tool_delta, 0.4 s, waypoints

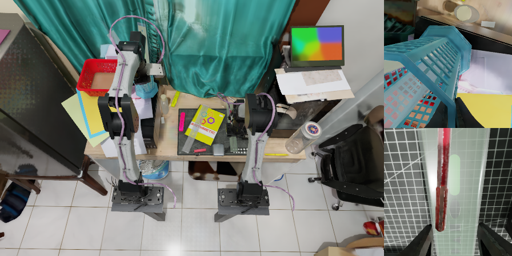R 238 1057 498, -1 100 1, 100 1 1, 39. L -207 758 630, -5 96 27, 24 28 -93, 5. Camera 1081, 1 89 46, 100 -1 0

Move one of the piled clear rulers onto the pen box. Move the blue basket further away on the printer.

R492503509499497501494 L496501512498497500495
